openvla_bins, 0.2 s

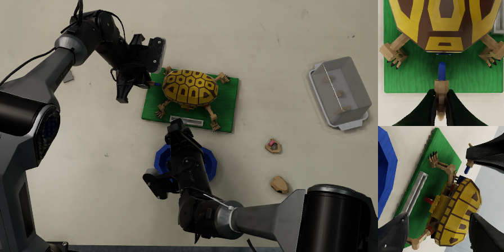R -16 19 811, -16 -61 77, -34 -70 -63, 59. L -103 -103 896, 34 37 87, -18 93 -32, 10. Camera 865, -1 -33 -94

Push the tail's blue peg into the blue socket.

128 128 128 128 128 128 153 131 130 128 128 129 127 10
